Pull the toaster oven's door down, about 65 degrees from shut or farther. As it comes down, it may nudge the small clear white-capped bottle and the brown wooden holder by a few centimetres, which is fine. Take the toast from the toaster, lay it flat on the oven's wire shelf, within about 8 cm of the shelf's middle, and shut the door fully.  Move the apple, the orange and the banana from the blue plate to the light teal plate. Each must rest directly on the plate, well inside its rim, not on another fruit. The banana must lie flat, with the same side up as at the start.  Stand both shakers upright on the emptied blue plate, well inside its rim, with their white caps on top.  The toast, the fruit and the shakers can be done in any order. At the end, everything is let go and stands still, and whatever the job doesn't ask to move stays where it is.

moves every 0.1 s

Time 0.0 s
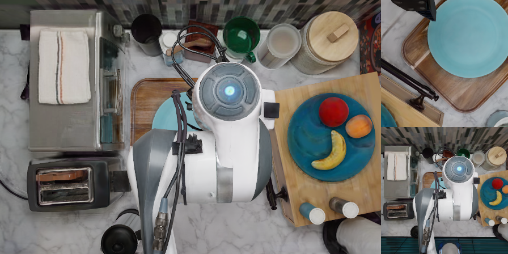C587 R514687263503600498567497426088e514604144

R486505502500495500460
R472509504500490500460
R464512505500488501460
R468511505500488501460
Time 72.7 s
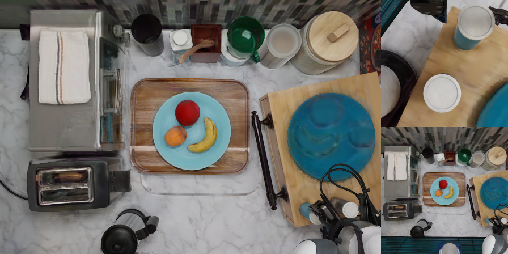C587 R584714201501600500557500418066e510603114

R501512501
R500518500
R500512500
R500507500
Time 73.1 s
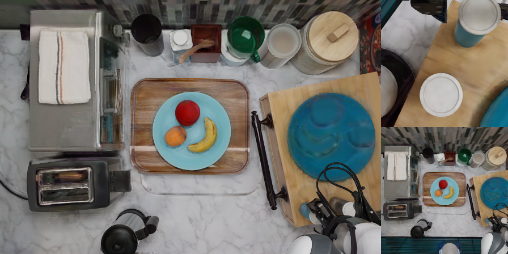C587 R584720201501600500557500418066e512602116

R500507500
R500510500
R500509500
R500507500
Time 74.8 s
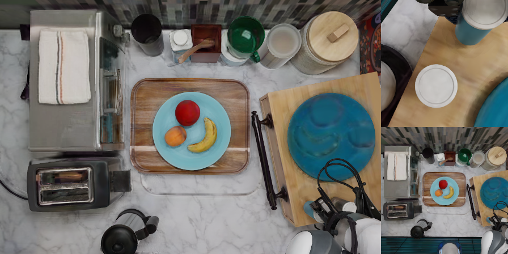C587 R585718204501600500557500418042e513602119

R502482527
R504495532
R505495532
R505493532
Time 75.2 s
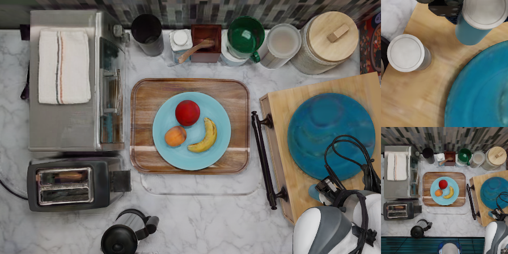C587 R587714217501600500557500418042e518602127

R504494531
R505498532
R505499532
R505500531
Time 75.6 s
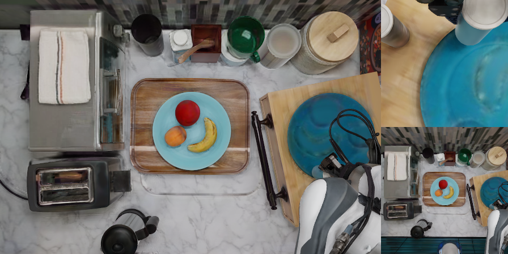C587 R589714230501600500557499418042e523603137

R504501531
R504503531
R504505530
R503502519
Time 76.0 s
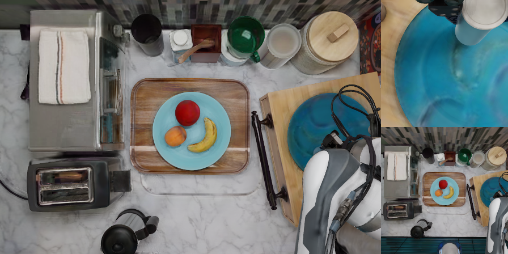C587 R592716242501600500557499418042e528606147

R502503514
R501504513
R501507516
R502506514
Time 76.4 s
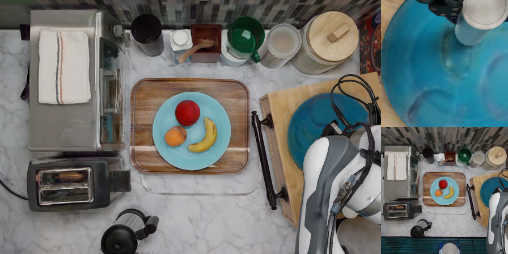C587 R593719247501600500557499418042e530608152

R501505507
R499505503
R499507503
R499506504
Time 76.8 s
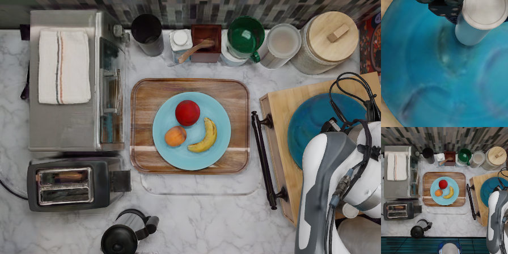C587 R593722249501600500557499418042e531609154

R500505503
R500505503
R499504502
R499501502
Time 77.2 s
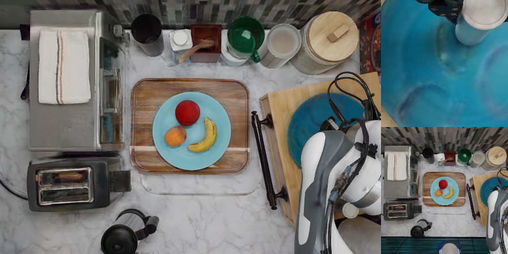C587 R593724249501600500557499418042e532609155

hold
hold
hold
hold
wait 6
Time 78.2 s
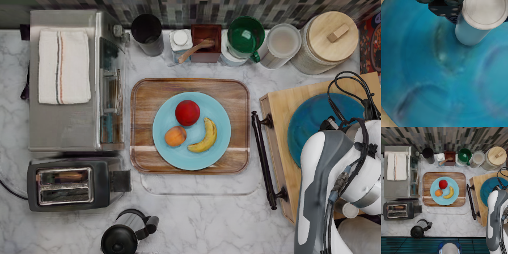C587 R593724250501600500557500418042e532609155

R500501499500500501518
R500501499500500501518
R500500500500499500518
R500500501500500500512
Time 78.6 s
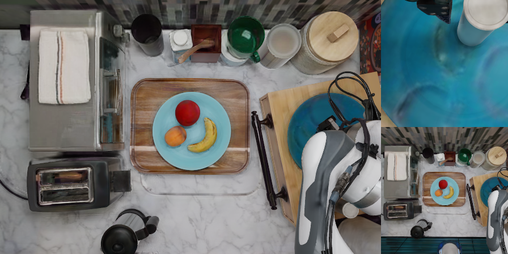C587 R593724250500600500557500418059e532609154

R500481500
R501462499
R503453489
R505461480
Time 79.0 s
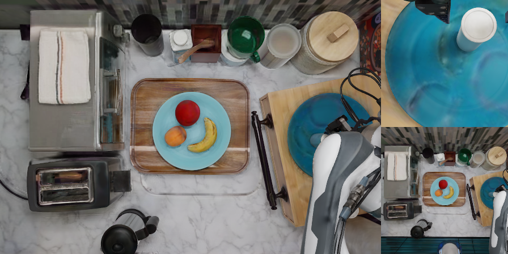C587 R593710249500600501557501418060e530607151

R509484472499499500506
R509495469500499500506
R509503467500500500505
R509502467
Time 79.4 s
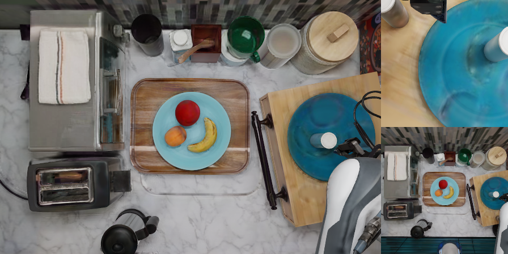C587 R597706236500600500557500418066e527605143

R509503468
R509503468
R510503467
R509503468
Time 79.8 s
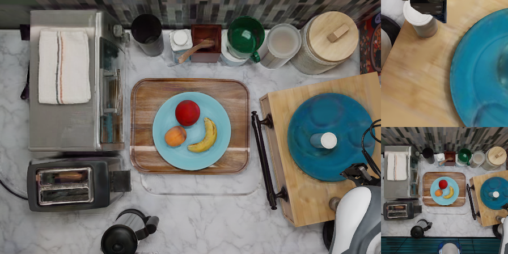C587 R601707222500600500557500418066e524603136

R505502482
R504501485
R505500483
R506500477
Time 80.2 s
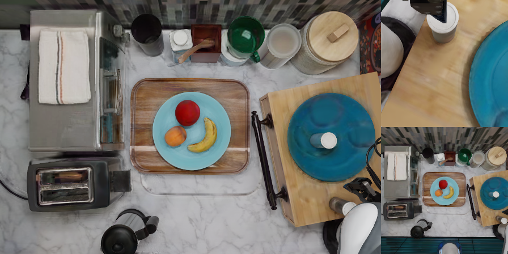C587 R603707213500600500557500418066e522602131

R504500487
R502500493
R503500492
R504499489
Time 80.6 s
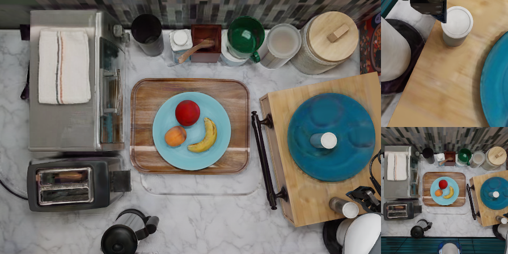C587 R605707209500600500557500418066e521602129

R503498490
R501499492
R501499492
R502499492
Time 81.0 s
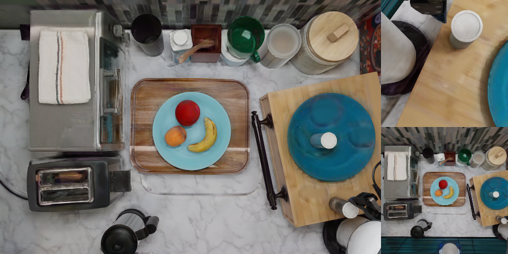C587 R605706206500600500557500418066e520602127

R502498493
R501500495
R500500498
hold
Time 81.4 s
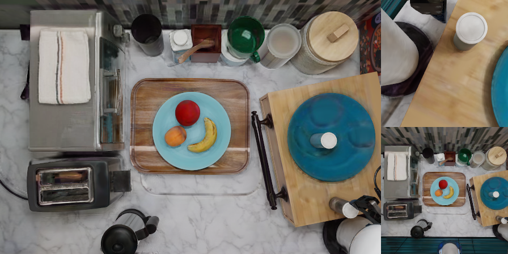C587 R606706204500600500557500418066e520602127

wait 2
R500514499
R500527499
R501524500
R502518501
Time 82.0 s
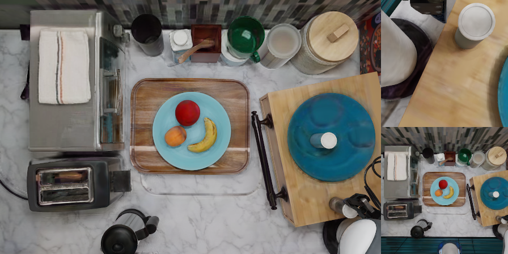C587 R606714204500600500557500418066e522602129

R501513501
R500518500
R501513501
R501508501
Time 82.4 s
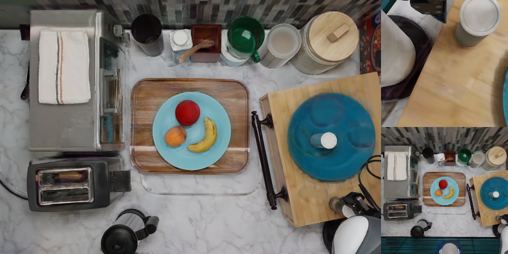C587 R606719204500600500557500418066e523603130

R500507501
R500510501
R501510501
R501508501
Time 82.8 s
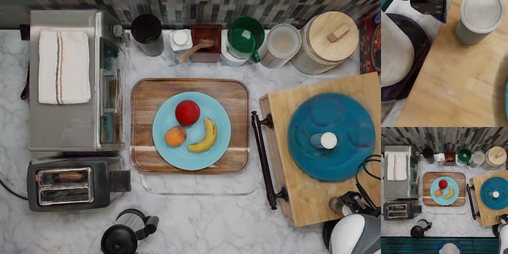C587 R606722204500600500557500418066e524603131

R501508501
R500507501
R500504500500500500460
R500502500500500500460
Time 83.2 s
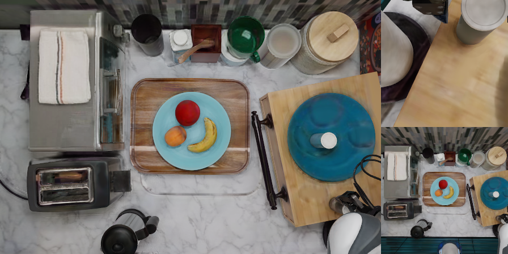C587 R606725204500600500557500418064e524603132

R501501501500500500460
R501500501500500500460
R501500501500500500460
R500501500500500500460
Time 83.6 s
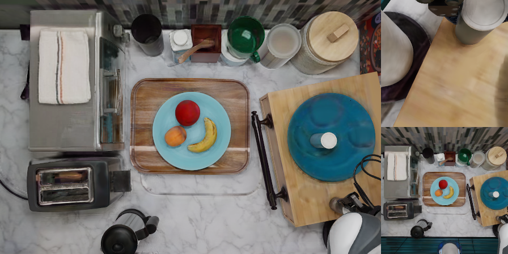C587 R606725204500600500557500418042e524603132

R500500500500500500460
hold
R501486506
R501471513
R501471523
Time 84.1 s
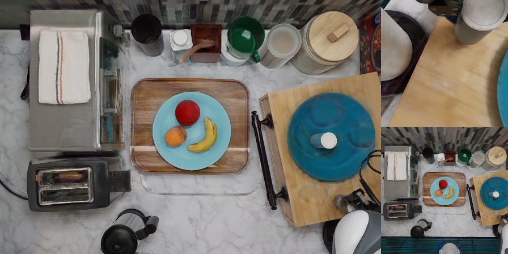C587 R606718208501600500557500418042e525603133

R500482528
R501495531
R502495532
R502493532
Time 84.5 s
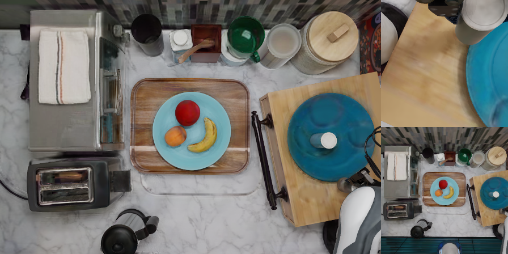C587 R607714221501600500557500418042e528604139

R502495532
R502499532
R502499533
R502500532
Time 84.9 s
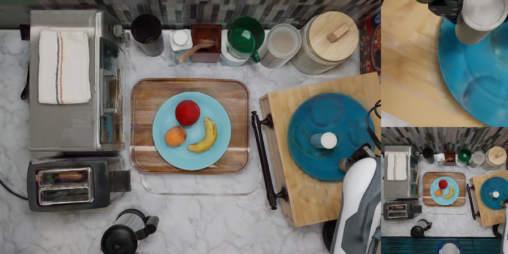C587 R608714233501600500557500418042e532607147

R502501532
R502504532
R502504531
R501502519
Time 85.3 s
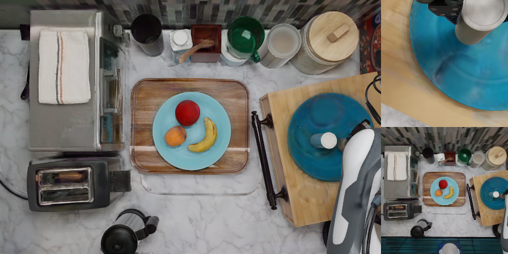C587 R609716247500600500557500418042e537611157

R501504514
R501505513
R501507516
R501506513
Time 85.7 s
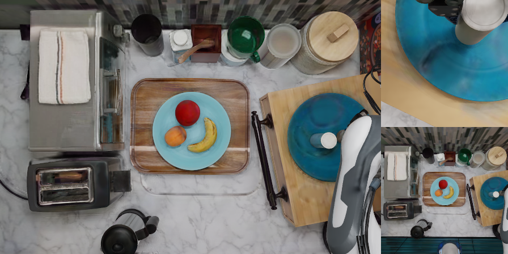C587 R610719253500600499557499418042e539615162

R500504507
R500505503
R500507503
R500507503
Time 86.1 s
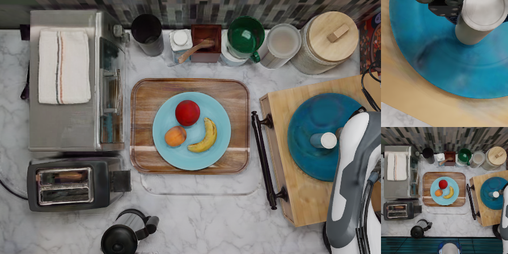C587 R610722255500600499557499418042e540616163

R499506503
R499505503
R499504502
hold
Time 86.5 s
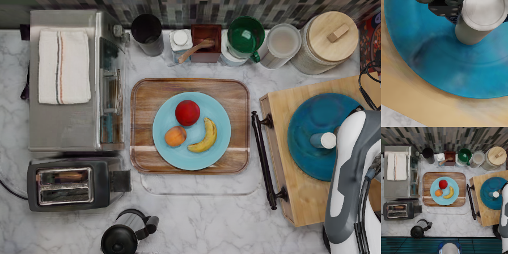C587 R610724256500600499557499418042e540617164

hold
hold
hold
R500500500501500500522
R500500500501500500522
